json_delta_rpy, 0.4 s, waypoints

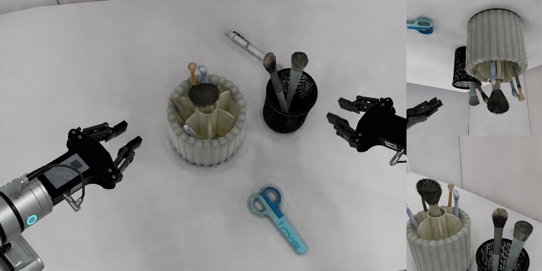R 395 -207 154, 62 58 -53, 68 -73 -1, 27. L 366 114 259, 52 -77 -37, 83 56 0, 18. Camera 96 49 1029, 32 -5 -95, -14 -99 0

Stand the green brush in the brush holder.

{"right": {"position": {"x": 66.2, "y": 17.7, "z": -4.6}, "rotation": {"roll": 8.6, "pitch": 6.7, "yaw": -5.3}, "grip": 0.44}, "left": {"position": {"x": 0.1, "y": 0.1, "z": 0.1}, "grip": 0.29}}
